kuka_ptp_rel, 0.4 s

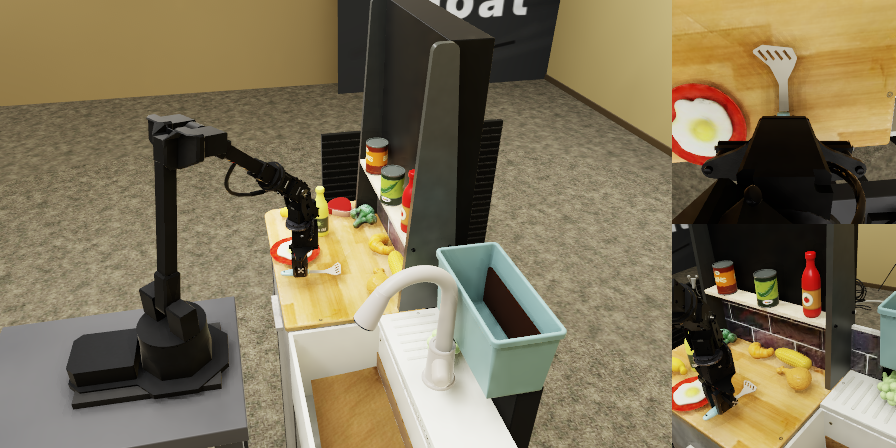R joints 39 10 32 1 49 45, 214 173 29, 1 1 -100, -9 -100 -1, 16. Camera 126 -692 661, 15 84 -53, 98 -18 -1

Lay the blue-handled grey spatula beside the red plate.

PTP_REL {A1 -0.02, A2 0.43, A3 0.47, A4 -0.02, A5 -1.80, A6 0.11}
GRIP(30.9)
